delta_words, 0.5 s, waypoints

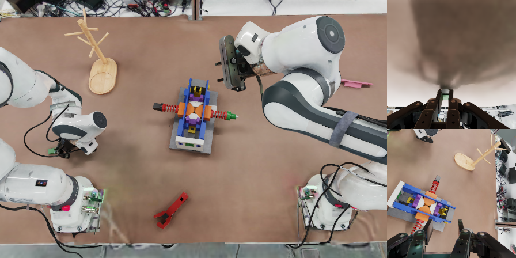R 83 613 414, -46 82 34, -17 -45 87, 43. L -628 1020 268, -77 62 -17, 21 -1 -98, 12. Camera 1039, 0 94 34, 100 0 0

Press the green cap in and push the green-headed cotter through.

R left 1 near 1 tipaway 0 open 1 L up 32 away 1 tipaway 0 close 11
